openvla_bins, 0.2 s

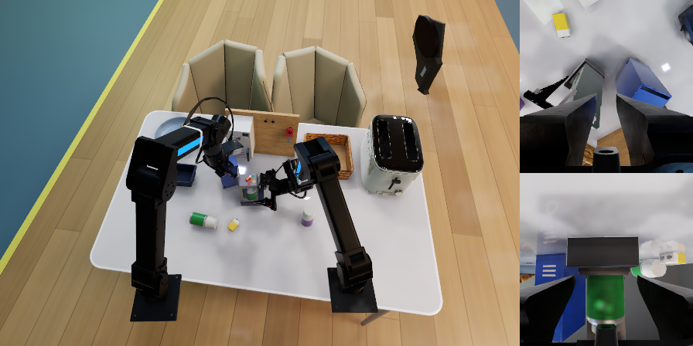R -13 82 1200, -86 25 44, -3 84 -54, 73. L -132 -2 1051, 8 48 87, -68 -61 40, 21. Camera 1101, -3 -53 -84

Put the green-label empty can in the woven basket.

126 126 125 128 125 129 206 128 128 128 128 128 128 66
